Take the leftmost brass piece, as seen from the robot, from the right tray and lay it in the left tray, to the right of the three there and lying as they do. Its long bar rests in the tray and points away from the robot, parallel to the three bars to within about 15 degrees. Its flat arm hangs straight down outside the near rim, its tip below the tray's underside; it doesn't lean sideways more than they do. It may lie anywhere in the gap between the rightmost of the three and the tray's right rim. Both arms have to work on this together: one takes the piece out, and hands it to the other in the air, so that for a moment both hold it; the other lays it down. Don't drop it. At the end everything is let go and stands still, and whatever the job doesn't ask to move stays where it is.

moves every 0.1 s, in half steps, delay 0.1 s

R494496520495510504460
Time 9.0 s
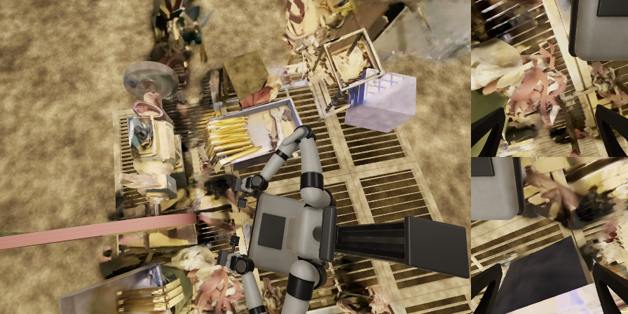C572 R514828310501600500402501520089e577740353 L497828220503600499598497482090e536739157

R495498537491520504460 L509502505
R490494569486532509460 L509502505
R493496579482540508475 L504500505
R488494598483546510491e547454496 L504500505
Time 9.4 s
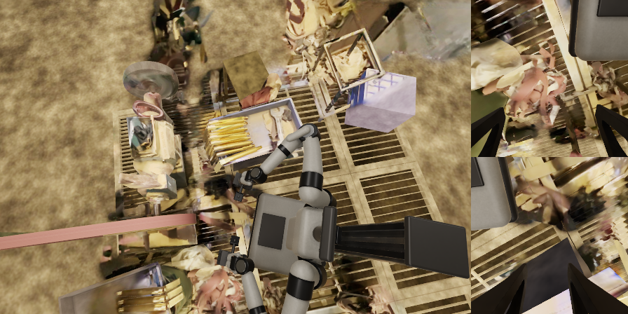C572 R509824320491599491408496538032e582736354 L497828220503600499598497482090e536739157

R488492596481546511500e540456490 L504502505
R483484596483546515500
R475478598483546517500
R478484599483546515500
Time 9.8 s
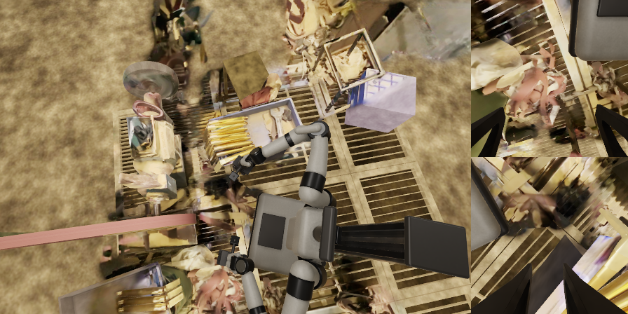C572 R504821338477596482425494566030e589729353 L497828220503600499598497482090e536739157

R481492597480546514500
R484512589480544514500
R485526586482542513500
R494552554487526506500
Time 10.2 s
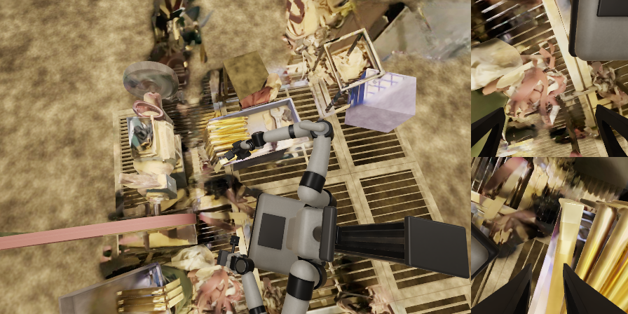C572 R499820357461590480450497586030e590729353 L497828220503600499598497482090e536739157

R499568522494512501500
R502566495496504500500
R500554487
R503532492
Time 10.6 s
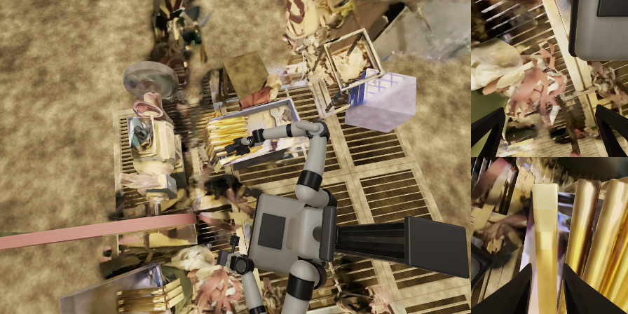C572 R499830361458589481455498589030e588733354 L497828220503600499598497482090e536739157

R505518497
R503508496
R503508496
R503508496
R501506497
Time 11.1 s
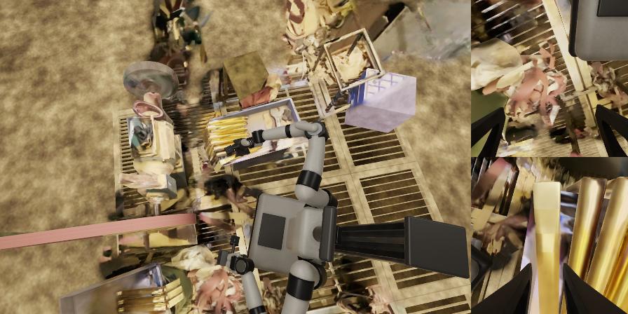C572 R499831361458589481455498589030e587734355 L497828220503600499598497482090e536739157

R502506499
R502504499
hold
hold
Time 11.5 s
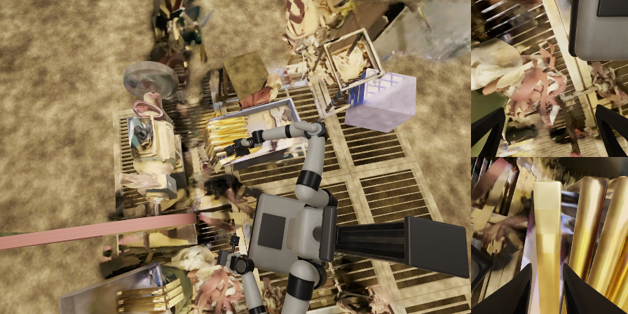C572 R499832361458589480455499589030e587735355 L497828220503600499598497482090e536739157

hold
R505514502
R507526506500496500500
R508538507
R508542503
R503540496
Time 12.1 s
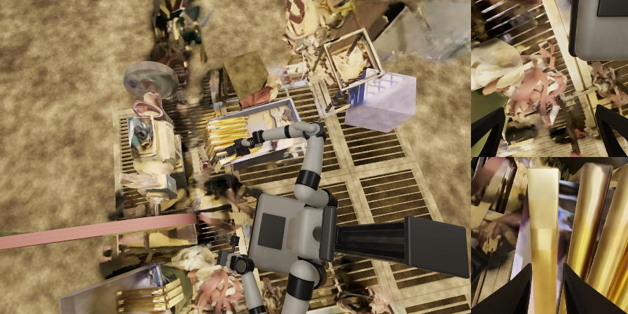C572 R500838363458589480454498589030e586738355 L497828220503600499598497482090e536739157

R501540497
R499534503
R497528504
R496520502500500500494
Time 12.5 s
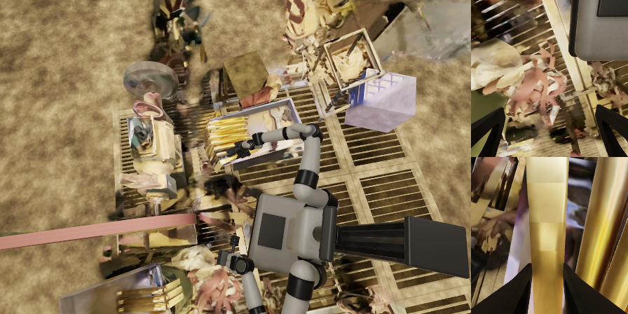C572 R501845363460589479454499589030e584742356 L497828220503600499598497482090e536739157

R496516500500500500494
R495510503
R495508503
R495504503501500502476
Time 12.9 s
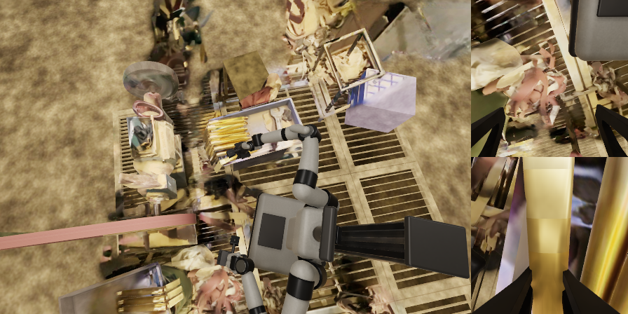C572 R501849362460589479454500589024e583745356 L497828220503600499598497482090e536739157

R495500503501500502476
R494496501498500501483
R494496501498500501483
R494496501501500502483
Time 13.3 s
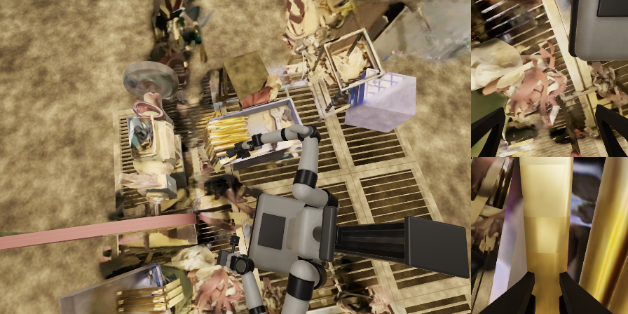C572 R501849363460589480454500589018e583745356 L497828220503600499598497482090e536739157

R496496500
R496498500
R496498502
R497498499
R497498499
hold
R498478501 L501490497500514504465
R498460501 L503480496500526509465
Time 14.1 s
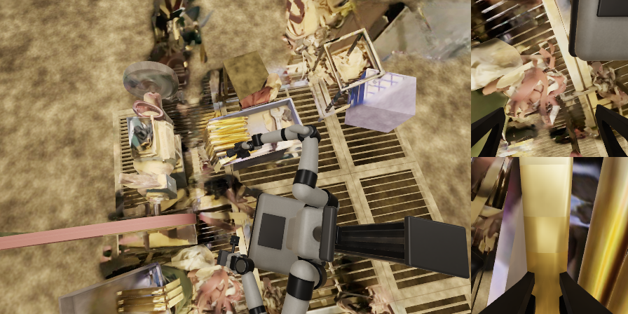C572 R501849363460589480454499589018e584744356 L497827221503600499598497479076e538737157

R498428496500498500490 L506466493498542514479
R495400498 L502458490497552517500e553432495
R490372489502490504490 L505454491497556517500e561430498
R493360475502482504490 L492448493498558523500
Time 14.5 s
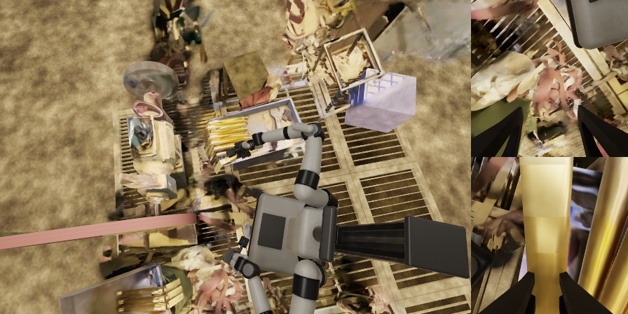C572 R501835360461589477451501587018e587736355 L501822221495600500584504445054e546729155

R497378437499468503490 L489450492497556526500
R497402413499458503490 L502458495497556521500
R501434389498450501490 L509460500498558519500
R500452381498448501490 L504458498499558521500
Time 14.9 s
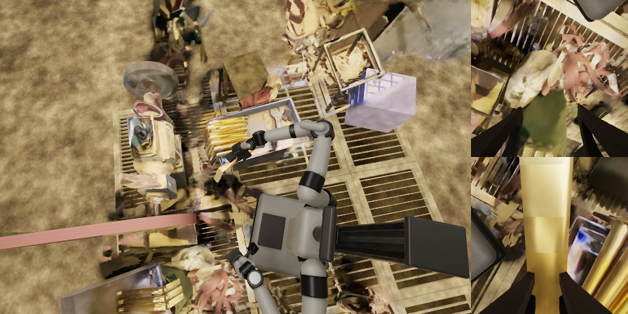C572 R500816342469589466428501570018e591728353 L500812221479598504552514416054e558721154

R497468376499446503490 L507460501499556521500e558470506
R494474373499446503490 L508462503499556521500e553476509
R492482360496444502490 L494452505498560523500
R490484361496444502490 L493450510498560525500
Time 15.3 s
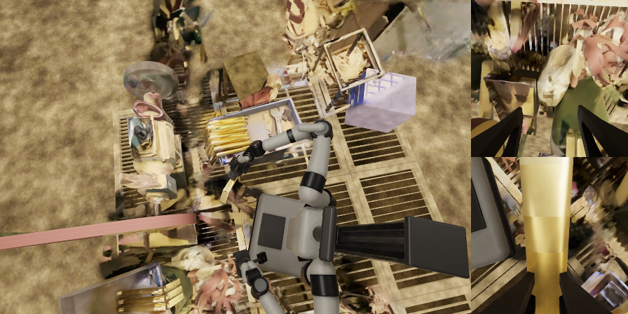C572 R501813318484588456408502539018e588730353 L503805223471595515510518402054e568717154

R488488365497446504490 L503460505499556521500
R489488364497446504490 L503462507499556521500
R490490361496446502490 L502462510499558521500
R490492361496446502490 L502464510497558521500
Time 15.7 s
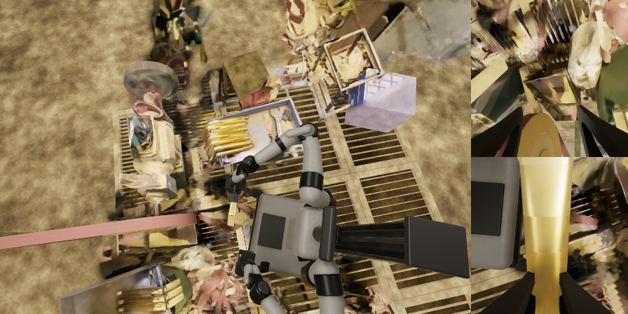C572 R499813292501588452400502502018e575740353 L505799225467590528467516407054e572716155

R489496362496448502490 L506464513499558521500
R491498363498450501490e396548458 L508464516499558521500
R491498367498452501490e399542448 L508466518499558521500
R490494374497454504490 L511468519498556519500
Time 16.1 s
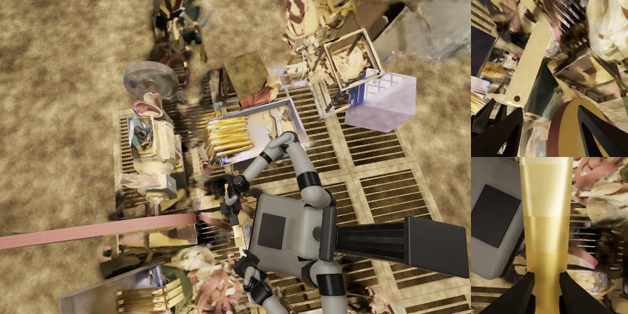C572 R498815266518587453405502469018e557750347 L506792228468586540430508429054e575715155

R491492400497464504490 L511476515498546514500e510490511
R500494420498470501490 L509480514499536512500e508490512
R499494461500484500490 L497484508498520510500
R498492486500494500490 L490484507500508509500
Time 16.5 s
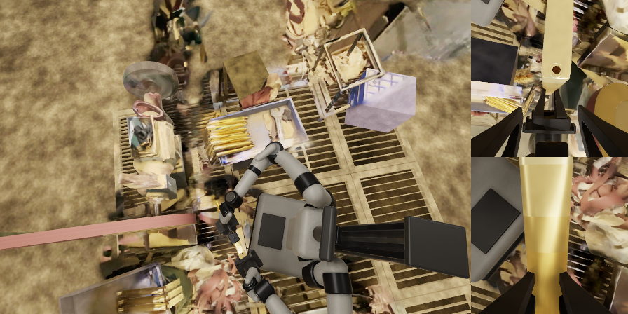C572 R496815250525586456413500451018e546756339 L509789230474584547414502449054e576714156

R500494500 L496496502
R499494503 L496496500
R499492503 L497496499
R499492503 L498496501
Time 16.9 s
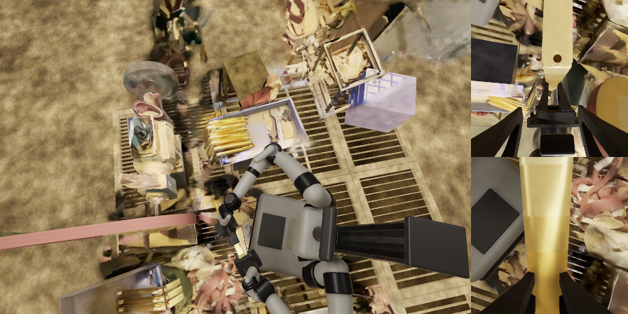C572 R496815250525586456413500451018e544757338 L509789230474584547414501449054e576714156

R499494503 L498498501
R500496500 L498498501
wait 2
L493520508
L487540515
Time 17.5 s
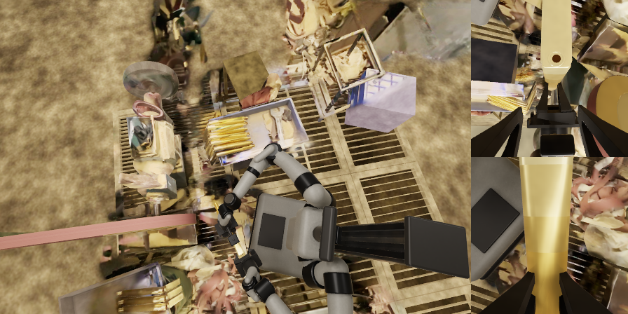C572 R496815250525586456413500450018e544756338 L507788231472583548414500449054e573714157

L485566525
L487582528
L490576527
L496564524
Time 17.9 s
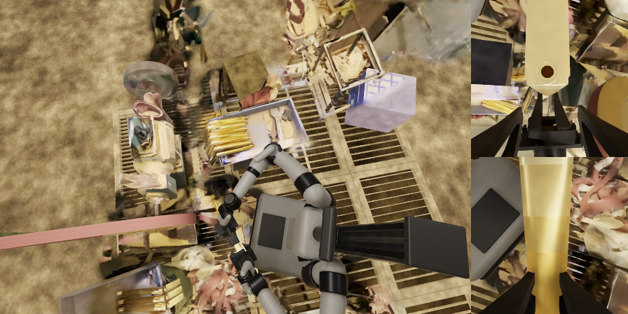C572 R496814250525586456413500450018e544756338 L502800236471583547414499449054e562713159

L498546519
L500538513
L501522506499500498460
L504512503499500498460
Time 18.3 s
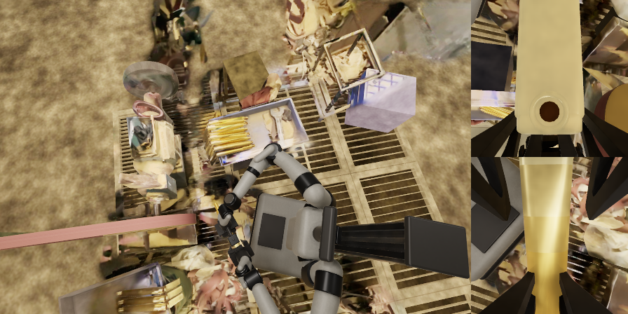C572 R496814250525586456413500450018e544756338 L501807239472583547414499450041e554715160

L504506500499498498460
L504506500499500498480
L502506499499498498482
L504506498499498498482
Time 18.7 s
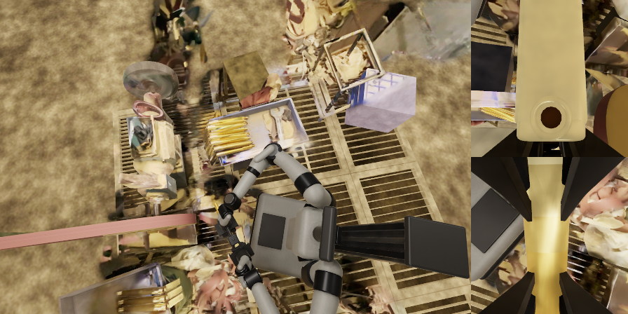C572 R496815250526586456413501450018e544756338 L501807239472583547414499450018e553715161

L502506499499500498482
L501504497
L501504497
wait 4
R500500500500500500533
R500500500500500500533
R500500500501500502528
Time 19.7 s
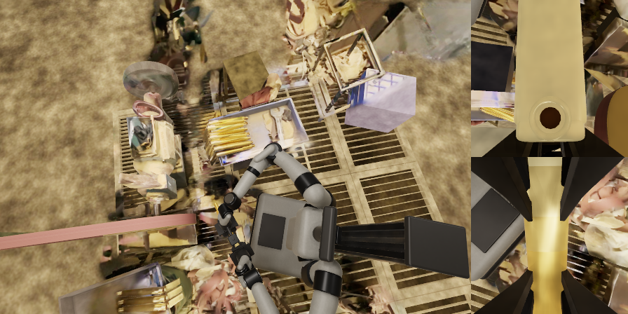C572 R495813250525586456413500450042e544756338 L502809237474585546414501449018e553715161

R504510503502500499508 L498488510
R504508503 L493482514503502505490
R502506504 L493484512503502505490
R501506502 L494490507
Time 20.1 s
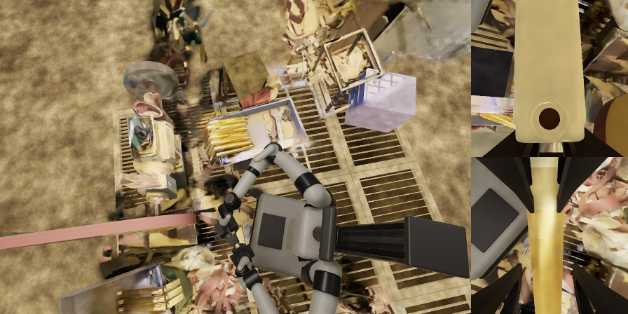C572 R495813250525586456413499450049e544755338 L502809238473585546414501449018e554715160

R493480514 L508492483501496502490
R486454526 L520492462501492502490
R478428537 L528488427501482502490
R472418544 L530484404502472504490
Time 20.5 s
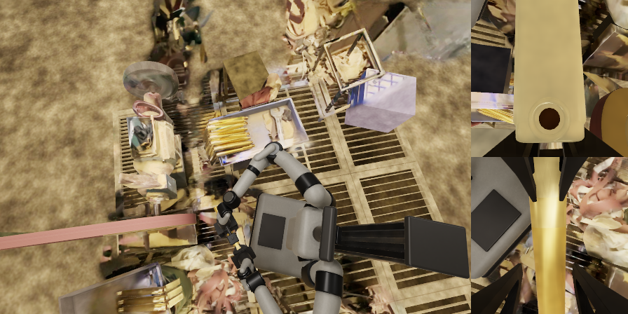C572 R494806253525586456413500450049e545753339 L505807232469584546417499445018e564716158

R481434535 L514468397503460507490
R487450528 L495456399505452511490
R494474516 L465452415507450514490
R497488508e504476500 L455460426508448512490
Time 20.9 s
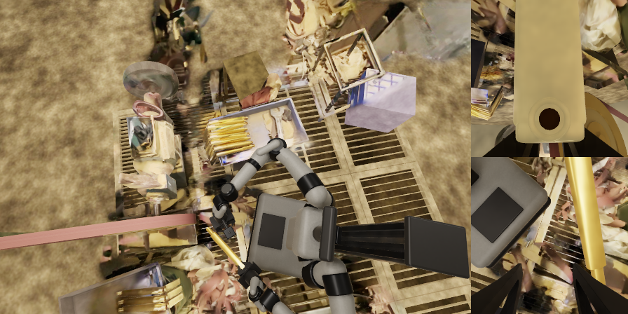C572 R491796258525586456414499450049e546747341 L504799212451579536438496422018e586719155

Re502478499 L433464441507450510490
R498498505 L411462447505450511490
R495498504 L391472456503450512490
L389484470503454507490
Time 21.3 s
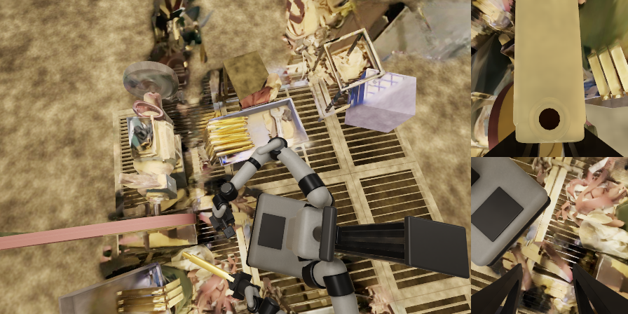C572 R491795258525586456414499449049e547745341 L487791201434573518470497405018e586719155

L386494483504462503490
L380496488502466504490
Re501482497 L378502493502470504490
Re501480497 L379508501501474502490
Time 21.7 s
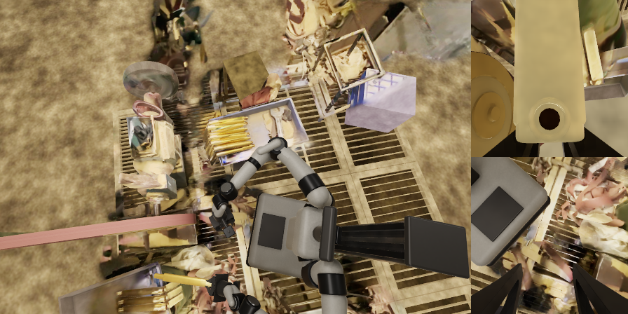C572 R491795258526586456414500449049e547744341 L462789198429570502496499400018e565715157

L378514504500476500490
L376516505500478500490
L378520508501482497490
L379522510501484497490
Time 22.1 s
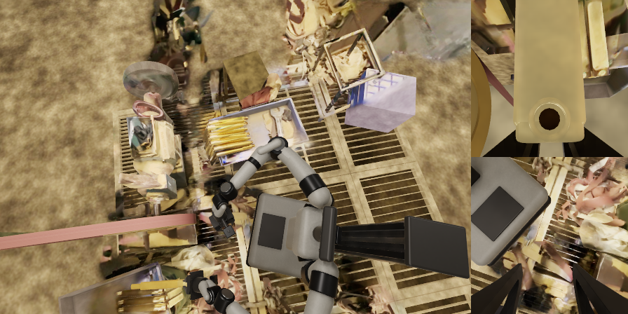C572 R491795258525586457414500449049e547742340 L437790198429570491513500401018e543718163

L389526512500488496490
L400528513500490496490
Re501484497 L424526513499492494490
Re501484497 L441522510498494496490
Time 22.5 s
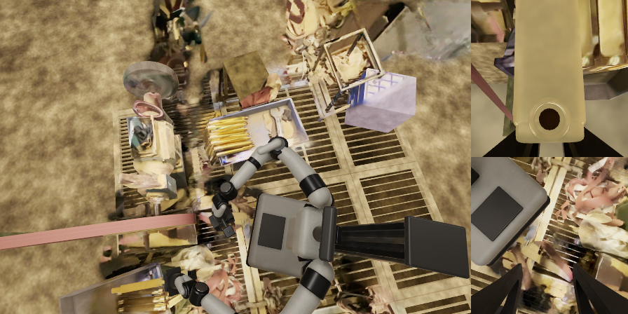C572 R491795258525586456414499449049e547742340 L417794200431571486521500402018e527724172

L469512510
L489506501
L499500494
L499498494
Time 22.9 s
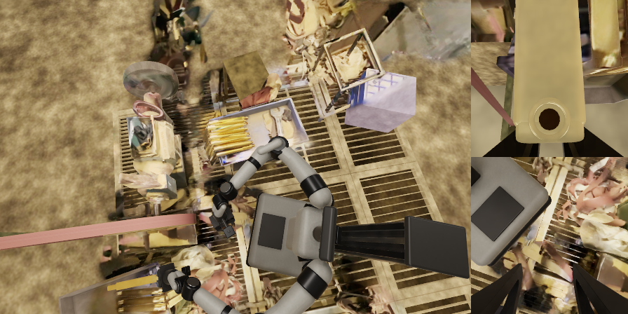C572 R491795258526586457414500449049e547740340 L413796202432572486521501402018e522727176

L500498496
L500498496
L500498496
L500498496
hold
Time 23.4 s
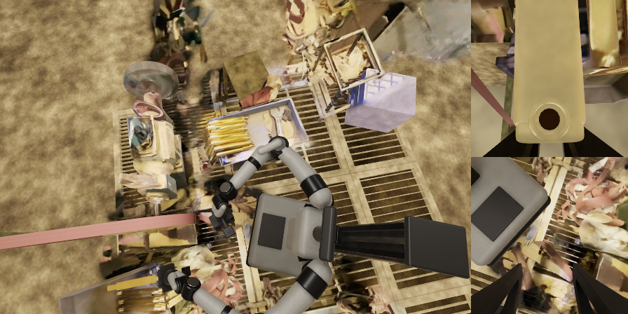C572 R491795258525586456414499449049e547740340 L413796202432572485521500402018e522727176

hold
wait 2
L484510499502498495490
L470520497504498489490
L458536495503496488490
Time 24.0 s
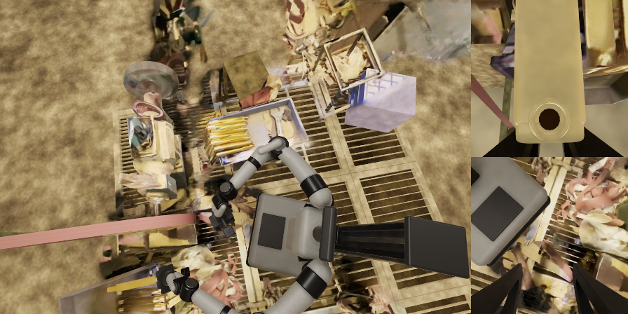C572 R491795258525586456414499449049e547740340 L410796198434574484524499403018e519730179

L457552507505498487490
L464558517506500489490
L472556515505502491490
L483548515504504494490
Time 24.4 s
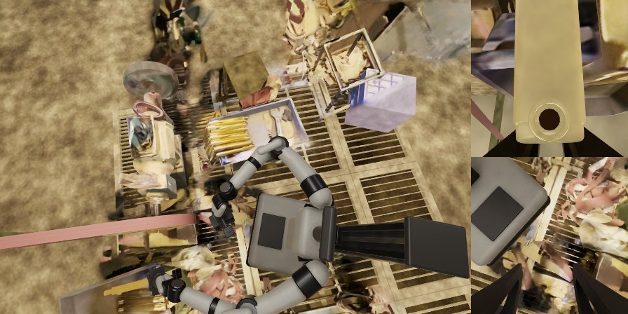C572 R491795258525586456414499449049e547740340 L401804198440578484525499403018e512736188

L487542510
L493536510
L497530508
L499524512
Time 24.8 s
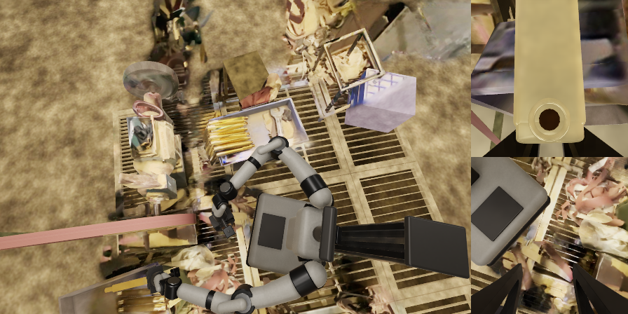C572 R491795258525586456414499449049e547740340 L399810198440579485525500403018e509741194

L499518507
L500512509
L502510508
L502506508
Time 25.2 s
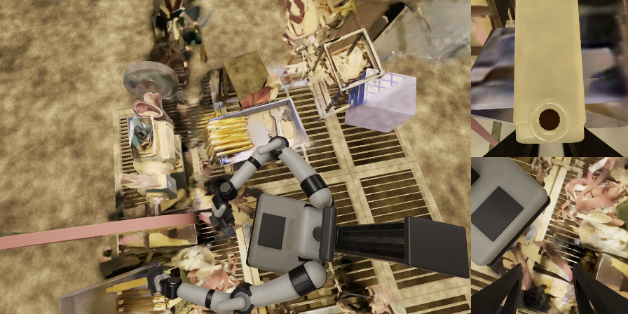C572 R491795258525586456414499449049e547740340 L399811197441579484525499403018e508742195

L502504508
L502506508
L502506508
L501506506
L502504504
L500502504
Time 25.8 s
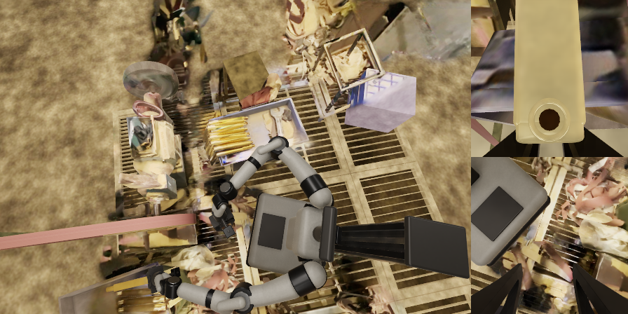C572 R491795258525586456414499449049e547740340 L399812198441579485524500403018e508742195

hold
hold
L501500497499498498525
L500500500499498498525
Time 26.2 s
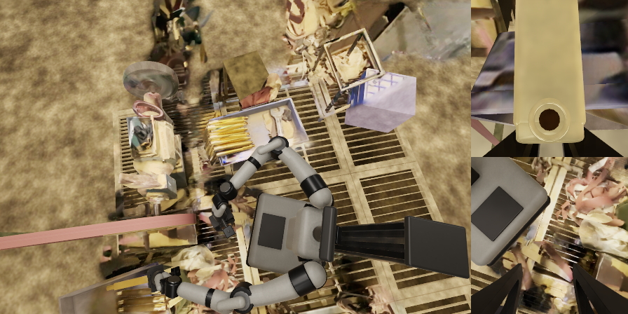C572 R491795258525586456414499449049e547740340 L399812199441579485524500403020e508742195

L500500500500500500521
L504508500
L507512497
L505512497
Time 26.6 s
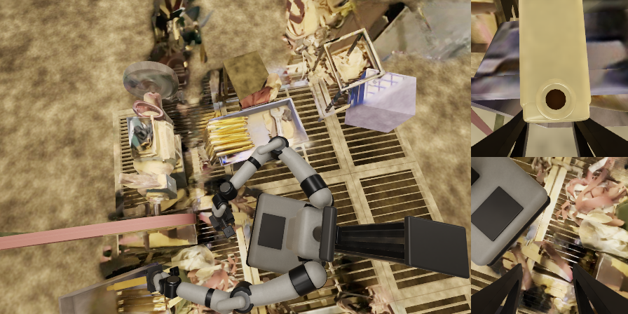C572 R491795258525586456414499449049e547740340 L398810199440578486524501403041e508742195

L504508498
L512492501
L519476502
L528442503
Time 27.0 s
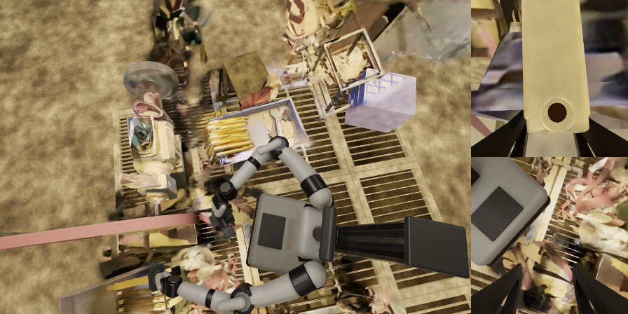C572 R491795258525586456414499449049e547740340 L401812200442580486524500403041e510739192

L529412502
L539404504
L547404502
L543422502
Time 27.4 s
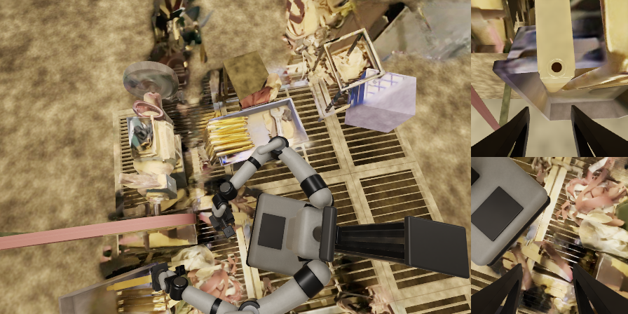C572 R491795258525586456414499449049e547740340 L410796203441580486523500403041e517730183

L533434500
L518466496
L505488497
hold
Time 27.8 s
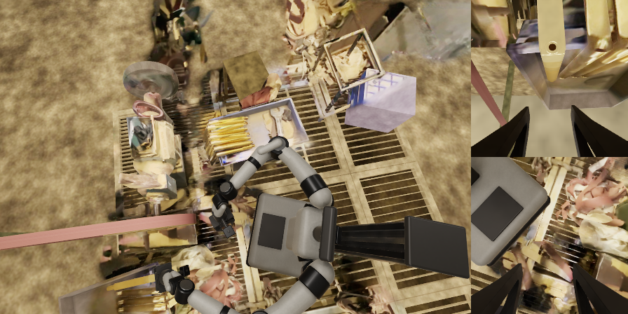C572 R491795258525586456414499449049e547740340 L414788203440579486524501403041e522724179

hold
hold
hold
hold
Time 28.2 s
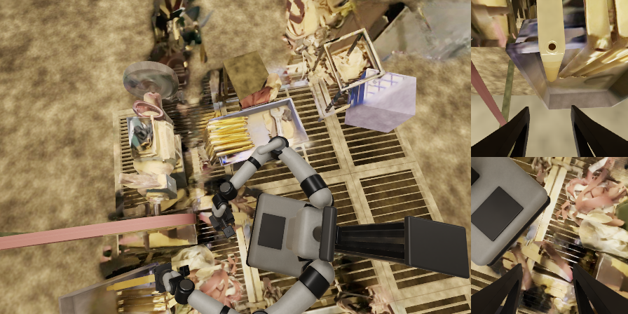C572 R491795258525586456414499449049e547740340 L414788203440579486524501403041e522724179

hold
hold
hold
hold
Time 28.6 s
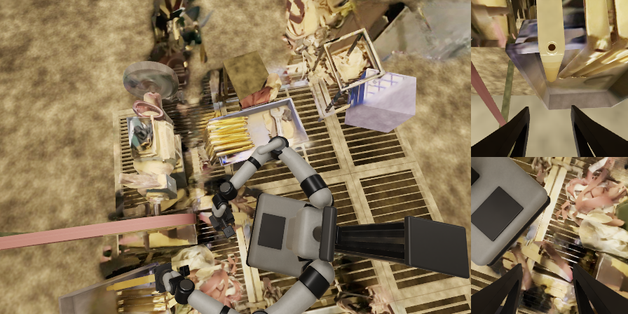C572 R491795258525586456414499449049e547740340 L414788203440579486524501403041e522724179

hold
hold
hold
hold
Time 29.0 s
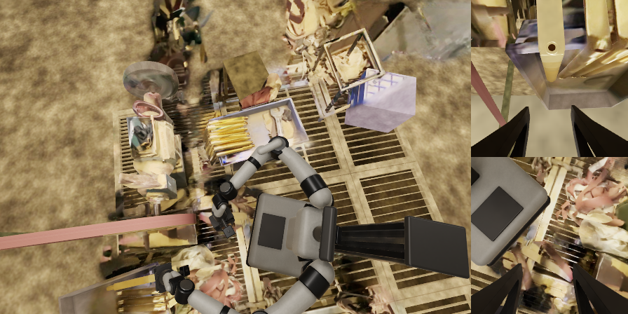C572 R491795258525586456414499449049e547740340 L414788203440579486524501403041e522724179

done
